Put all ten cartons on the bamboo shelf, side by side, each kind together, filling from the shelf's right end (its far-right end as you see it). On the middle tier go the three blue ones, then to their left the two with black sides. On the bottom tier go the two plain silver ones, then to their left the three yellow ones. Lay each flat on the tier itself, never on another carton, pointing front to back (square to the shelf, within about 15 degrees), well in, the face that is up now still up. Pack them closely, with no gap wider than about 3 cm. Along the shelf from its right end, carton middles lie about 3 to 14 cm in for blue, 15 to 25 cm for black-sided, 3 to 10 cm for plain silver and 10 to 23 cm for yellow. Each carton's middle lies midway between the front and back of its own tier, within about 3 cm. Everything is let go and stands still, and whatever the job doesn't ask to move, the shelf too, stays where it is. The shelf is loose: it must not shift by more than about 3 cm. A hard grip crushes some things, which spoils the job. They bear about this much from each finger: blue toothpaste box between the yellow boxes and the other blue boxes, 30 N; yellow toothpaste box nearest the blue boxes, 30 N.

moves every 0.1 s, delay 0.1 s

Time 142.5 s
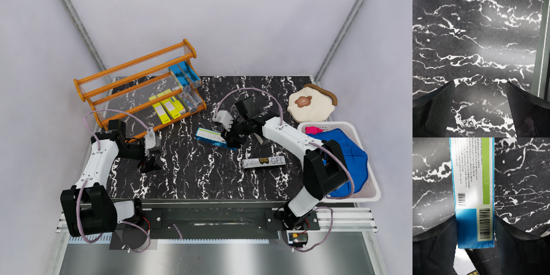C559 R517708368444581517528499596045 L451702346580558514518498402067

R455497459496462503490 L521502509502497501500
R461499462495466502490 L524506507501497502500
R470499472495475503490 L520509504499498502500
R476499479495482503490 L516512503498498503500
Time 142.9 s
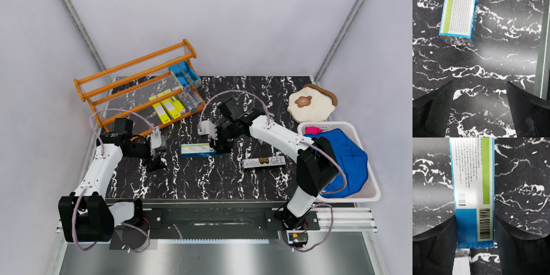C559 R504705358441581496492499600045 L457701346582556515517501401067

R489505490496490501490 L507513504498497504500
R498511498497496499490 L501515505498497504500
R500511499496499500490 L496513505499497504500
R500510499496499500490 L496513504499497504500
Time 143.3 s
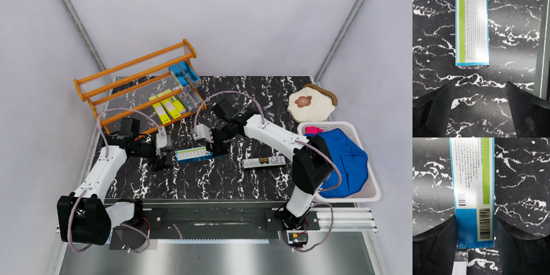C559 R501704356442581491483499598045 L461701347582556513516500401067

R500509499497499500490 L496513503498497504500
R499509498496499500490 L496513502498497504500
R499509499496499500490 L496513502498498504500
R500509499496500500490 L496513502498498504500
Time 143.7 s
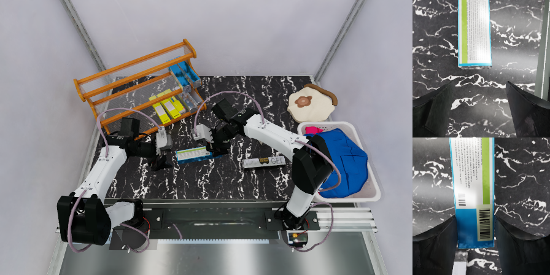C559 R501705356442581491482499598045 L461701347582555514516501401067

R499509499496500500490 L496513502498498504500
R499508499497500500490 L496513502498498504500
R499508499497500501490 L496513502498498504500
R500508499496500500490 L496513502498498504500
R499508499496500501490 L496512501499498504500
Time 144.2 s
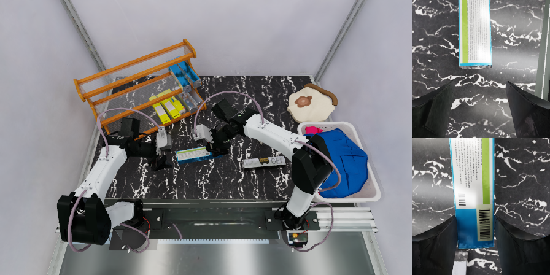C559 R501705356443581491482499598045 L461702347582556514517500401067

R499508499496500501490 L497509501499498503500
R499508499496500501490 L498504501
R499508498496500501490
R499508498496499501490
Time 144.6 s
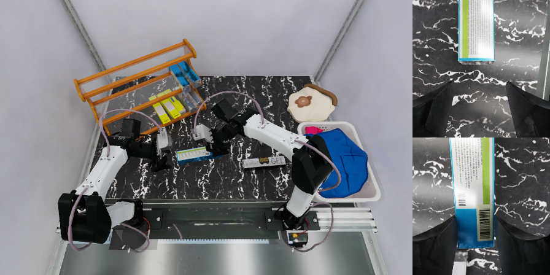C559 R501705356443581491482499598045 L460704347580558515518499402067

R498507498497499501490
R498507497497499501490
R498507497497499501490
R498507498497499501490
R499507498497499501490 L507501504500499500500
R499507498497500501490 L514501509500498499500
R498506498497499501490 L522503511
R498507497497499501490 L526504512
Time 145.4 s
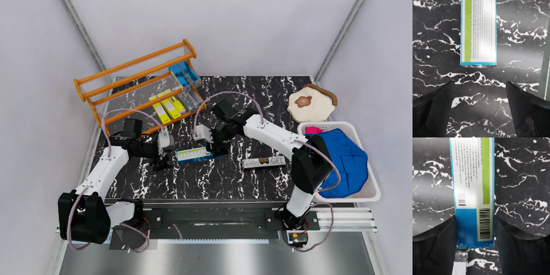C559 R501705356443581490482499598045 L462705348580559515519499402067

R498507498497499501490 L525504511
R498507498497499501490 L523502511502498499500
R499507498497499501490 L518501508502498500500
R499506498497499501490 L515501506502499500500
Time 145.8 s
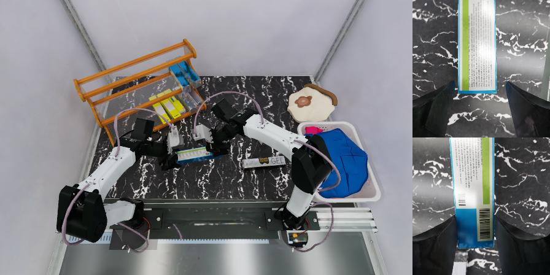C559 R501705356443581490482499598045 L470706350580558514518499402067

R498506498497499501490 L509500505
R498506497497499501490 L504500505
R498506497497499501490 L500500505501499500491
R498507498497499501490 L500500503501500499491
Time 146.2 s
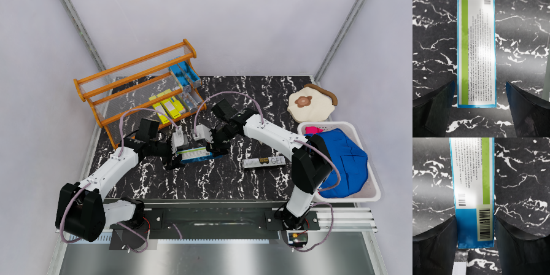C559 R501705356443581490482499598045 L473706350580559514518499402067

R499506498497500501490 L500500503501500499482
R499506498497500501490 L500499503501500499482
R501508496495500499490 L502495504503501498482
R503510496493500498490 L504490505504502496482
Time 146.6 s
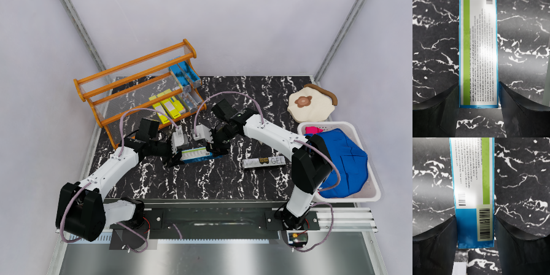C559 R501705356443581490482499598045 L473707350580559515518500402046

R503510496493500498521 L504490504504502496482
R503510496494500498521 L504491504504502496491
R503509495494500498518 L504491504504502496491
R503508496495500498500 L504491504504502496491
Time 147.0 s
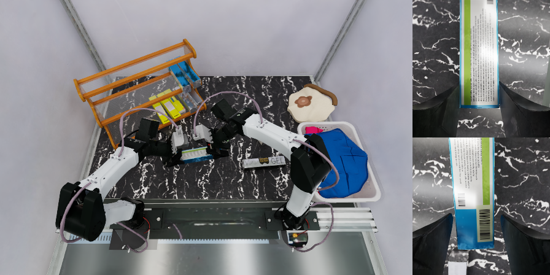C559 R501706356443582489482500598064 L473707351580559515518500402045

R503508496495500498500 L504491504504502496490
R503508496495500499500 L504491504504502496490
R503508497495500499500 L504491504504502496490
R509505495495499499500 L504491503503502496490
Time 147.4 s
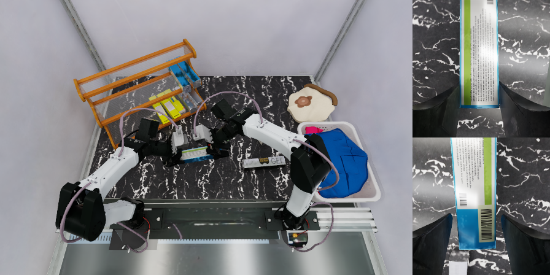C559 R501706356444582489482501598065 L473706351580558515518500402045

R516503493494498499500 L504492502502502497490
R524503494494498499500 L503494501502502498490
R530502494494498499500 L503494501
R534499497494502501500 L503495501
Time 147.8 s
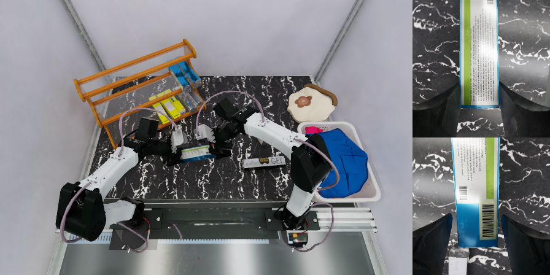C559 R504706357444582488482502598065 L473706351581557515518501402045

R537497498494505502500 L503495501
R532489510495518506500 L502495501
R524482520496529510500 L502495501
R521477529498539512500 L502495500
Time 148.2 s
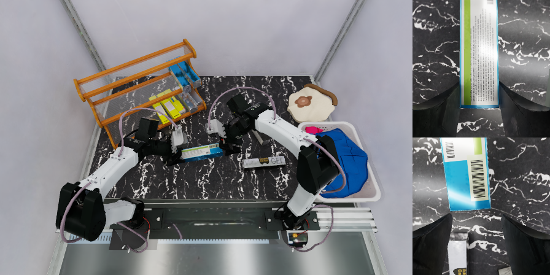C559 R514704361442581493491503600065 L473706352581557515518501402045

R520474536501545514500 L502495500
R524473540502548514500 L502495500
R528473543503550513500 L502495500
R533472545505550513500 L502495501
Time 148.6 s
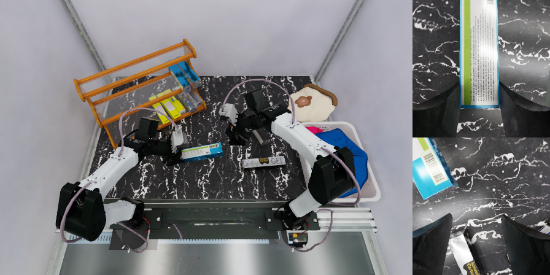C559 R521695370435574520530501595065 L474706352581557515518501402045

R536472547506551512500 L502495501
R541472547508551512500 L502495501
R544470549509552511500 L502496501
R547465550512551511500 L502496501
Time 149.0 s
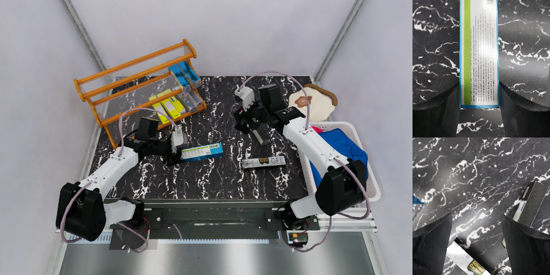C559 R531686382445565553569500573065 L474705351581556515517501402045

R549459551515551511500 L501496501
R550459551516549510500 L501496501
R551457551517548509500 L501496501
R546459546516542507500 L501496501
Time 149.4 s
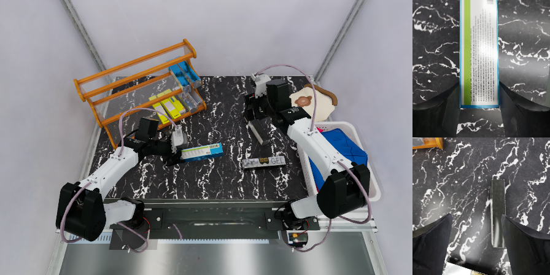C559 R543678393470556577593499537065 L474705351581556515517501401045

R542467541514537505500 L501496501
R530484529509526504500 L501496501
R521494519505518502500 L501496501
R514498512503511502500 L501496501
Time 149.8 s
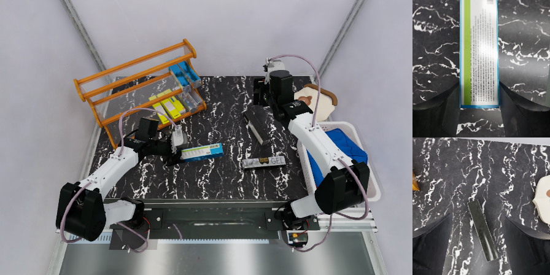C559 R552669402492546589600500509065 L474705351581556515517501401045

R510497510503508502500 L501496501
R508498510503506502500 L501497501
R507498509503505501500
R507498509503505501500
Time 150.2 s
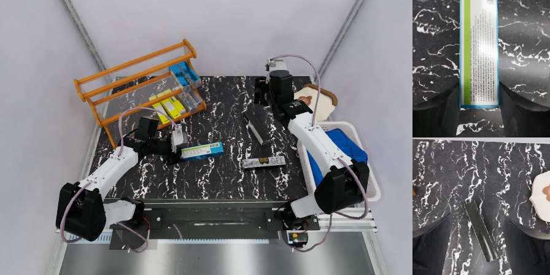C559 R553669402496545589600500505065 L474704352582556515517502401045

R507498509503505501500
R507498509503505501500
R507498509503505501500
R507499509503505501500
R506499508502504501500
R505500507501503501500
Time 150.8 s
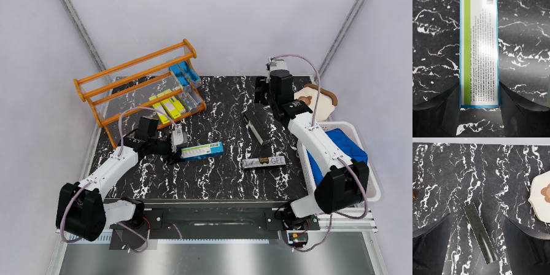C559 R553668403497544590600500503065 L474704352582556515517503401045

R505501506501503501500
R504501506501503501500
R504501506501503501500
R504500506501503501500
R504500506501503501500
R504500506501503501500
R504500506
R504500506
R503500505
R502499503
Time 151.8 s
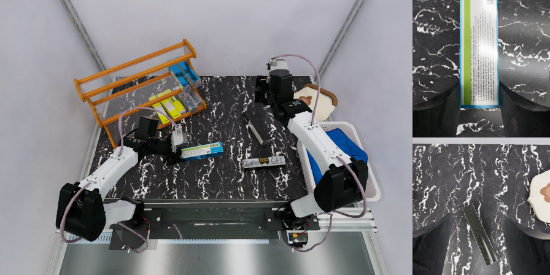C559 R554669404498544590600501501065 L474704352582556515517502401045

R501497502
R501497501
R500498501
hold
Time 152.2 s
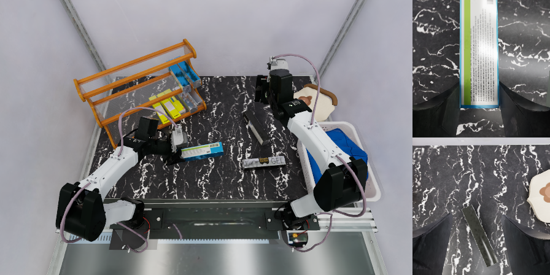C559 R555669405499544590600501500065 L474704352582556515517502401045

R502497503501501500500
R504495505502503500500
R500499502500500500500
R496503498499497500500
R495504496498497500500 L494497505499493500490
R496504496498497500500 L489493510499485500490
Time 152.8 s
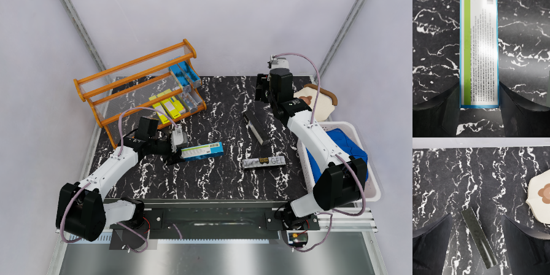C559 R555668406500543590600501499065 L474704352582556515517502401045

R496504496498497500500 L491487518500474499490
R496504496498497500500 L493484527501465499490
R496504496498497500500 L497484533500456498490
R497504496498497500500 L500485535499450497490
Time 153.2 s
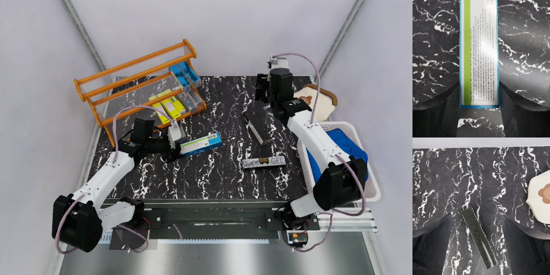C559 R555668406500543590600501499065 L473698355579553531534503406045

R497504496498498500500 L499480539499446495490
R497504497 L496473543501443494490
R498504497 L490475543501441495490
R498504497 L487473542502441495490
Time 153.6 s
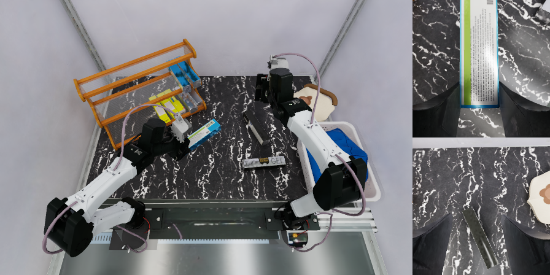C559 R555668406499543590600501500065 L477694359563555555566499425045

R498504497 L485477540502440496490
R498504496 L482482536501439497490
R498504497 L479484533502439500490
R498504497 L477484530503439501490
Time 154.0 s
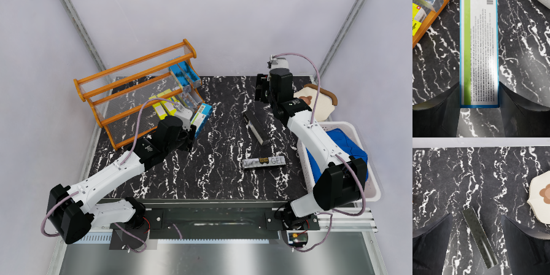C559 R555669405499543590600501500065 L479687365536555575591496459045

R499503497 L475482527505440503490
R499503497 L473481523506441505490
R499503497 L474480520507445507490
R499503497 L474480517508450508490
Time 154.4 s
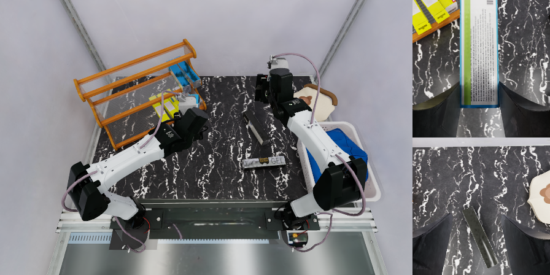C559 R555669405499543590600501500065 L481682372501559581600494503045

R499503497 L475483517508458510490
R499502498 L475485516508465511490
R499502498 L473489519509473512490
R499502498 L471492522509479512490
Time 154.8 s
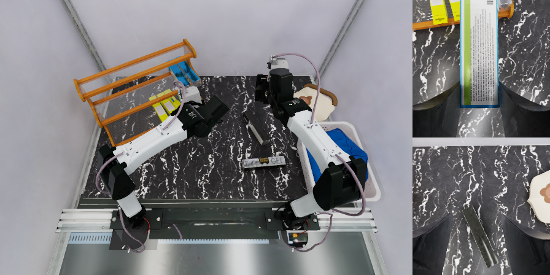C559 R555669405499544590600501500065 L483677376476560576593493536045

R499502498 L474500515507486512490
R499502498 L478504510506490512490
R499502498 L480503507506493512490
R499502498 L481501507506494512490
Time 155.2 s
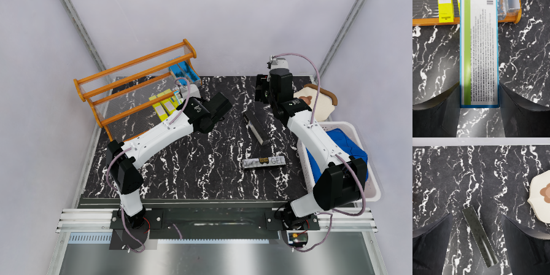C559 R555669405499544590600501500065 L482678378470561573590493543045

R499502498 L481501507506494513490
R500502498 L482501507506494513490
R500501498 L482501507506494513490
L482501507507495513490
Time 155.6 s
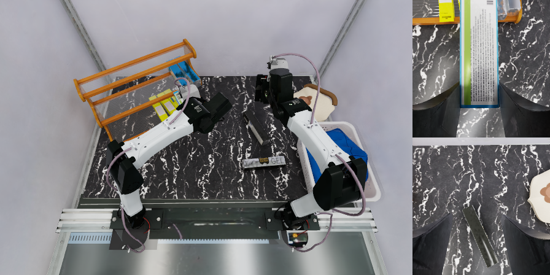C559 R554669405499544590600501501065 L482678378469561573590493544045

L482500508507495512490
L482499508507495512490
L483499508507495512490
L483499508507495512490
L483499508507495512490
L483499508507495512490
L483499508507495512490
L480498521506496515490
L478496534505497516490
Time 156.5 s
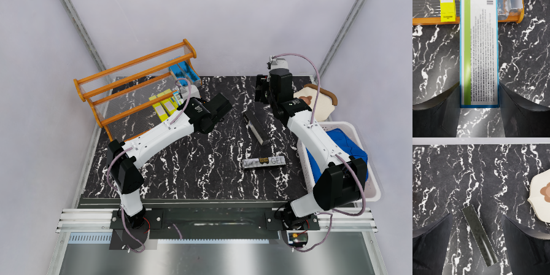C559 R555669405499544590600501501065 L482679378468561572589495544045

L470495552505498514490
L464490566507498510490
L461481574510498505490
L463477576511498503490
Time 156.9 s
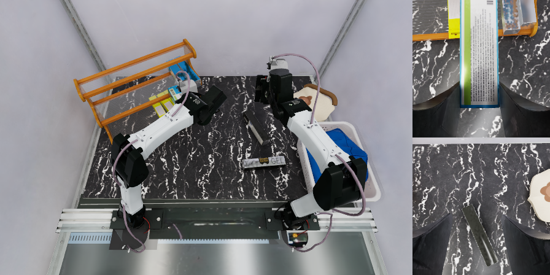C559 R555670405499545589600501501065 L473683390460559570588504547045

L467481575510499502490
L469484575509500502490
L471489569508500501490
L473492564507500501490
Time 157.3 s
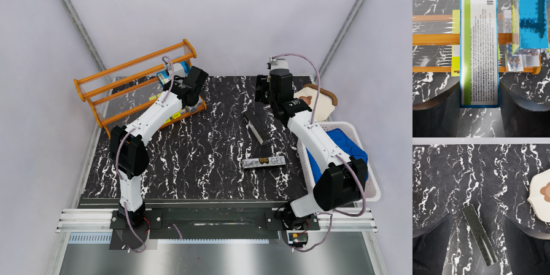C559 R555669405499544590600501501065 L461682410457556571586503550045

L483495552506500500490
L492497543506500499490
L498501529505500500490
L499504519504500501490
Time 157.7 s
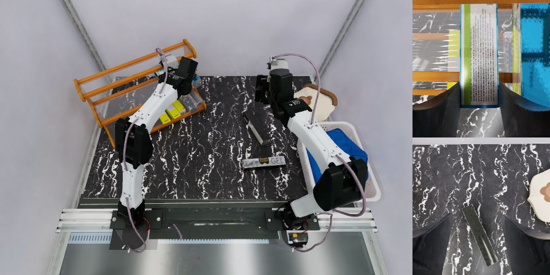C559 R555669405499544590600501501065 L456687424456556570586503551045

L498506510501500501490
L497511506499500501490
L503507505499502499490
L510503505500504496490
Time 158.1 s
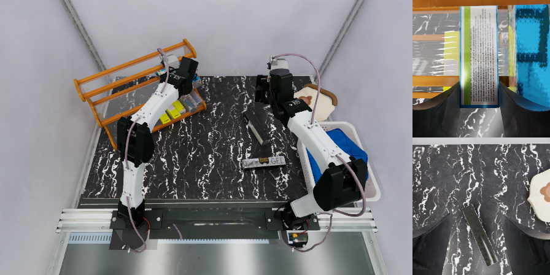C559 R555669405499544590600501501065 L456688425457556571586503550045

L510503505500504496490
L509503505500503497490
L508502505500503497490
L508503505500503497490
L507503505500503498490
L507503504500503498490
L506503504500502498490
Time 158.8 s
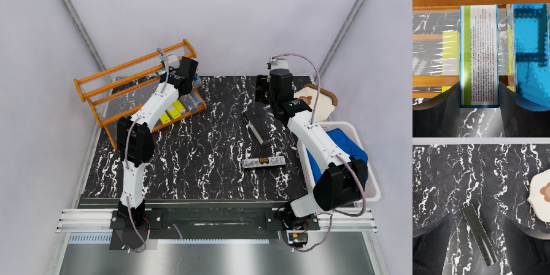C559 R555669405499544590600501501065 L457688426458557571587503549045

L506503504500502498490
L506502504500502498490
L506503504500502498490
L506503504500502498490
L506502504500502498490
L506502504500502498490
L506502504500502498490
L506503504
L506503504
L505503504
L505502504
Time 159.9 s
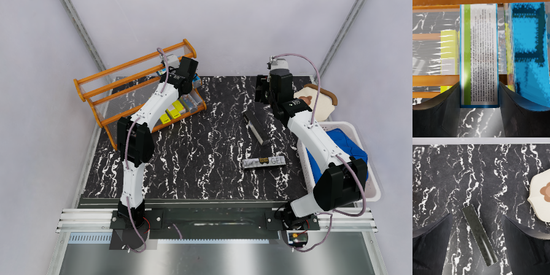C559 R555669405499544590600501501065 L457688426459557571587502549045

L504502504
L504502504
L503502503
L503502503
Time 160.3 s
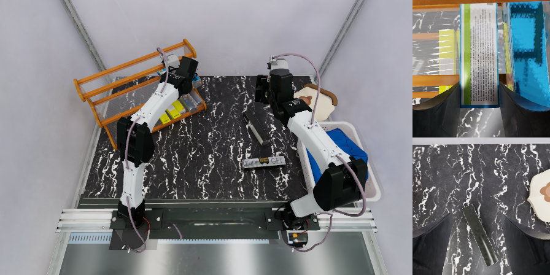C559 R555669405499544590600501501065 L458688426460558571588501548045

L502502503
L502502503
L494503499501496504490
L486504495501491508490
L488504498501491508490
L490503501501491508490
L492502503502493507490
L496502505503495504490
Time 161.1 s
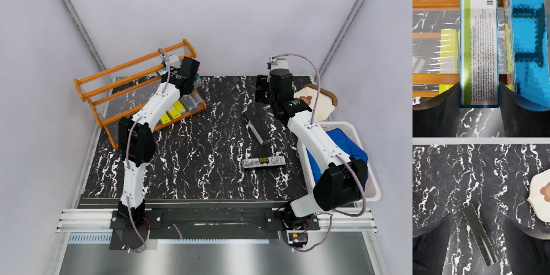C559 R555669405499544590600501501065 L458688426457556571586502551045

L495502504503496503490
L495502504502496503490
L495502504502496503490
L495502504502496503490
L495502504502496503490
L495502503502496503490
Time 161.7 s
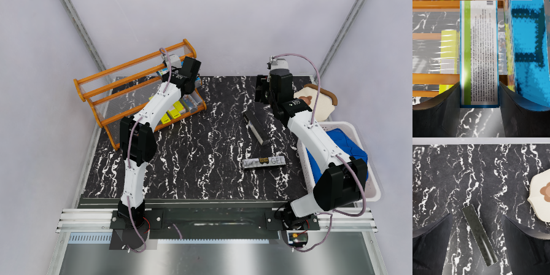C559 R555669405499544590600501501065 L458688426456556570586502551045

L495502503502497503490
L495502502502497503490
L495502502502497503490
L495502502502497503490
L495502502502497503490
L495502502502497503490
L495502502501497503490
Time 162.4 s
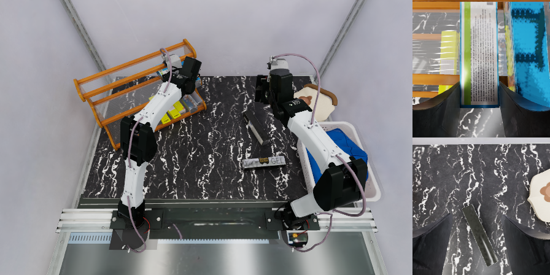C559 R555669405499544590600501501065 L458688426455555571585502552045

L495502502501498502490
L496502501
L496503501
L496503500
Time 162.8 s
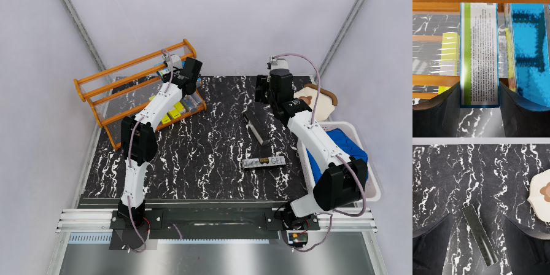C559 R555669405499544590600501501065 L458688427454553571585503553045

L496503500
L496503500
L496503499
L496503499
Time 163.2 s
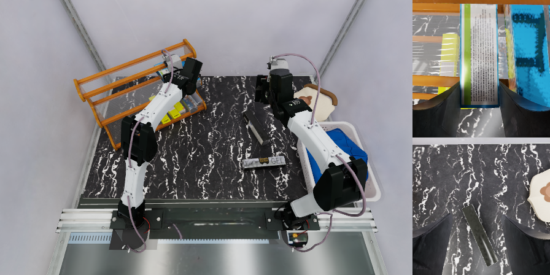C559 R555669405499544590600501501065 L458688427453553571584502554045

L496503499498499501514
L496503499498499501506
L496503499
L497500499
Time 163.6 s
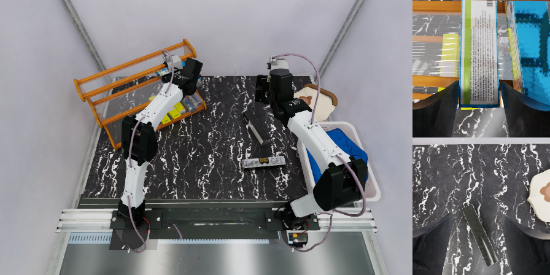C559 R555669405499544590600501501065 L458689427452553570584504554053

L497496498
L497495498
L497495498
R497504499504496500495 L491490492498499501500
R494508497507493500495 L485485486497497503500
R493522488509489500500 L487478484497497503500
